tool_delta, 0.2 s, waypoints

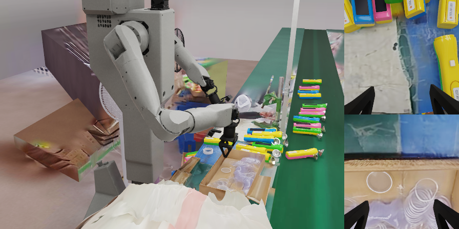R 278 802 1650, -2 100 2, 43 -1 90, 77. L 303 755 2030, 46 86 -24, -48 1 -88, 65. Base. Head 0 60. Camera 892, 0 34 94, 100 0 0

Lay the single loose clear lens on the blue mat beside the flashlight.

R473469497502496500501 L500500500500500500501 B500500500
